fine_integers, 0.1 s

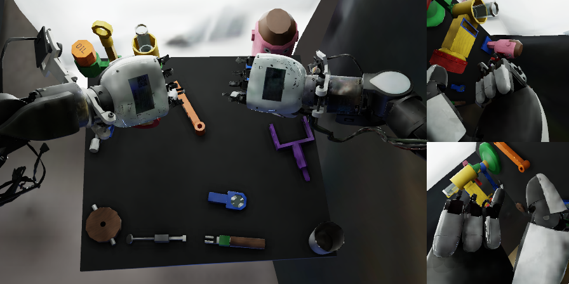R 519 -95 142, -12 33 -94, -19 -93 -30, 42, tips 41 100 63, 44 32 69, 24 70 -1, 38 69 -17, 50 68 -32. L 487 109 220, 23 2 -97, 38 -92 7, 61, tips 21 -110 79, 20 -22 80, 20 -72 15, 37 -71 4, 53 -69 -8. Camera 150 -3 854, 37 -2 -93, -3 -100 0
51875,-9502,14225,-27969,2449,2196,4232,4143,9982,6257,4384,3227,6888,2364,6951,-92,3797,6946,-1654,4978,6791,-3194,48692,10949,21950,30356,6109,3544,6112,2083,-11042,7868,2034,-2198,8017,2024,-7233,1519,3703,-7070,361,5317,-6860,-794

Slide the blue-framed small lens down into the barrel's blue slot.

51876,-9504,14228,-27974,2456,2181,3986,4138,10012,6265,4381,3198,6895,2368,6951,-87,3797,6946,-1654,4976,6790,-3197,45276,10129,21390,29097,7296,2172,6713,2089,-10989,7864,2044,-2261,8012,2024,-7233,1519,3703,-7070,361,5317,-6860,-795
